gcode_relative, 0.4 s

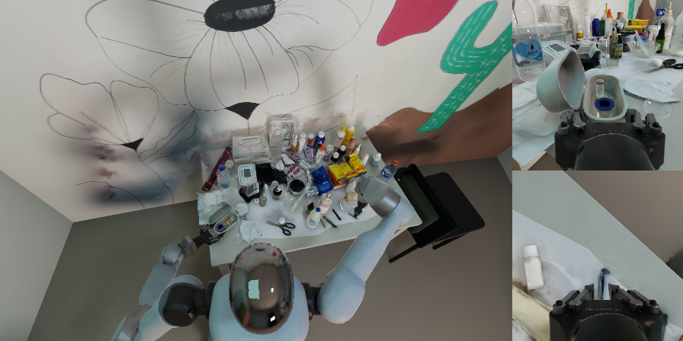R 480 -536 36, -7 -8 -99, -81 59 1, 22. L 406 183 24, 63 -69 -37, -74 -67 0, 61. Camera -101 19 1410, 53 -1 -85, 0 -100 1

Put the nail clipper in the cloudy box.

T1 G91 G1 X-0.2 Y-0.3 Z-3.2 A0.0 B0.0 C0.0 S21.1
T2 G91 G1 X0.0 Y0.0 Z0.0 A0.0 B0.0 C0.0 S45.1
